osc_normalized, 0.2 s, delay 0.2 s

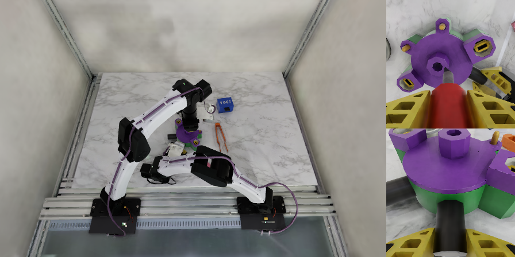R 248 41 26, 84 -34 -43, -37 -93 0, 26. L 315 -9 149, 6 -4 -100, -99 -12 -5, 30. Camera -171 -4 943, 51 -2 -86, -1 -100 1

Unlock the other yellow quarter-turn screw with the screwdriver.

[0.000, 0.000, 0.000, 0.000, 0.000, 0.000, 1.00, 0.108, 0.091, -0.003, 0.004, 0.000, -0.098, 1.00]
